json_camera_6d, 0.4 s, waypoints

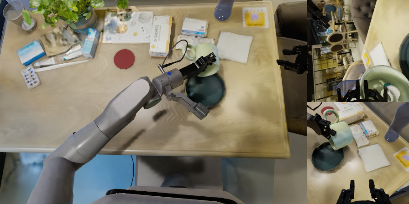R 394 -133 680, -55 -22 81, 56 -82 15, 31. L 193 -137 760, 84 -42 33, -17 38 91, 8. Camera 865, -10 -24 -96
{"right": {"position": [0.394, -0.133, 0.680], "rotation": [-0.624, -0.531, -0.573, 0.555, -0.818, 0.152], "gripper": 0.031}, "left": {"position": [0.193, -0.137, 0.760], "rotation": [0.511, 0.824, -0.245, -0.169, 0.375, 0.911], "gripper": 0.008}}

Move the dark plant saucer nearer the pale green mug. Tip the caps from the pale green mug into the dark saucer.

{"right": {"position": [0.394, -0.133, 0.680], "rotation": [-0.624, -0.530, -0.575, 0.554, -0.818, 0.154], "gripper": 0.032}, "left": {"position": [0.196, -0.096, 0.774], "rotation": [0.513, 0.858, 0.014, -0.173, 0.087, 0.981], "gripper": 0.000}}
